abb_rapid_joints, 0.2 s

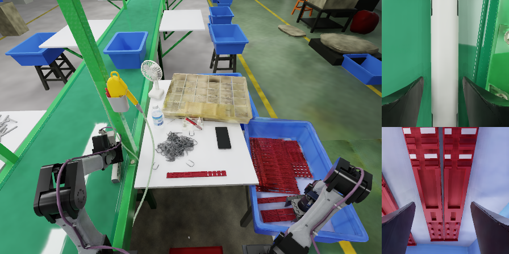R joints -49 135 54 -6 3 40, 203 -518 -171, 0 -8 -100, -100 -3 1, 73. L joints 10 106 58 5 0 0, 447 386 24, 71 12 -69, 17 -98 0, 50. Camera -94 0 816, 69 -1 -73, -3 -100 -1
T_ROB_R: MoveAbsJ [-48.6,134.7,54.0,-6.4,3.3,39.7], vmax, fine, tool0;
T_ROB_R: g_MoveTo 73.4;
T_ROB_L: MoveAbsJ [9.6,106.2,57.6,5.2,-0.3,-0.2], vmax, fine, tool0;
T_ROB_L: g_MoveTo 50.5;

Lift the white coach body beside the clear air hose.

T_ROB_R: g_MoveTo 72.8;
T_ROB_L: g_MoveTo 45.6;
